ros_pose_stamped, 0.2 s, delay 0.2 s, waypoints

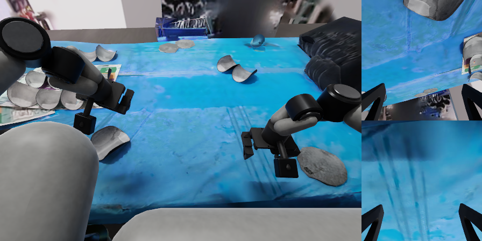R 355 -184 100, 1 0 -100, 3 100 0, 89. L 467 251 212, 53 1 -85, 26 95 18, 89. Base. Camera 64 58 549, 70 -1 -72, 0 -100 1
right_pose: {position: {x: 0.3550, y: -0.1845, z: 0.0998}, orientation: {x: 0.014, y: 1.000, z: 0.001, w: 0.007}}
right_gripper: {position: 0.0894}
left_pose: {position: {x: 0.4665, y: 0.2505, z: 0.2121}, orientation: {x: 0.153, y: 0.948, z: 0.050, w: 0.274}}
left_gripper: {position: 0.0894}
base: {forward: 0.0000, left: 0.0000, turn_left: 0.000}

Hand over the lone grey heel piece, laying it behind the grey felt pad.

right_gripper: {position: 0.0891}
left_pose: {position: {x: 0.4572, y: 0.2447, z: 0.1735}, orientation: {x: 0.224, y: 0.944, z: 0.094, w: 0.224}}
base: {forward: -0.0004, left: -0.0001, turn_left: 0.000}
